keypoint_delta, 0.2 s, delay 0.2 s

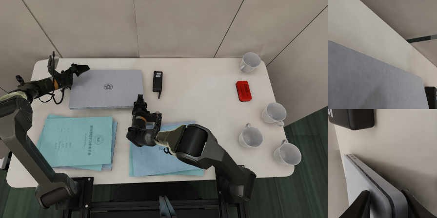R -62 819 369, -2 54 84, -5 84 -54, 26. L -333 793 499, 62 46 64, 53 -84 9, 100. Camera 864, 5 92 39, 100 -5 0

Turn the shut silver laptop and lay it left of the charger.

R498496498500500500501492507 L509497507496501505491498508
